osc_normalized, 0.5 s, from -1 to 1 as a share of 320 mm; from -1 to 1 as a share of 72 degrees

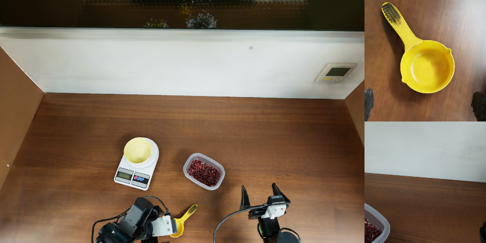R 245 -224 203, 99 12 -6, 12 -99 1, 95. L 122 90 74, 13 -55 -82, -97 -23 1, 91. Camera 67 19 941, 50 2 -87, 4 -100 0

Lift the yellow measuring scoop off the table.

[0.000, 0.000, 0.000, 0.000, 0.000, 0.000, -0.99, 0.012, -0.104, -0.131, 0.003, 0.001, -0.033, -0.90]
